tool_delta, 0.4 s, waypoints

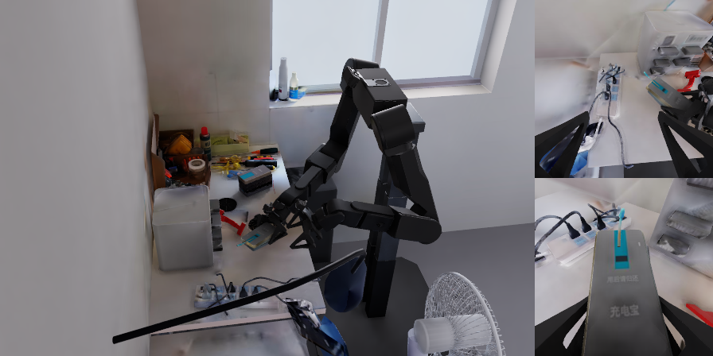R -12 1253 1445, -58 59 -56, -70 -1 71, 70. L 81 1108 1285, -82 56 -5, -7 -1 100, 99. Camera 1337, 0 56 83, 100 0 0

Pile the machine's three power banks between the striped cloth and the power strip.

R443492532502495499459 L500500500500500500499
